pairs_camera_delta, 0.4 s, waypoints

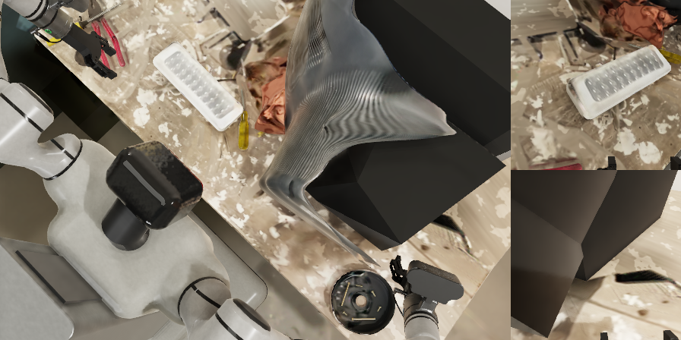R 333 207 1191, 19 -34 92, 93 37 -6, 62. L -331 -246 1286, 51 37 78, 15 85 -50, 62. Camera 1345, 0 -20 -98

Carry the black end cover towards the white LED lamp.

R: position x=-35 y=+37 z=+6 rotation rx=-13.8 ry=+1.4 rz=-20.9 | L: position x=-1 y=+0 z=+0 rotation rx=+0.0 ry=+0.0 rz=+0.1
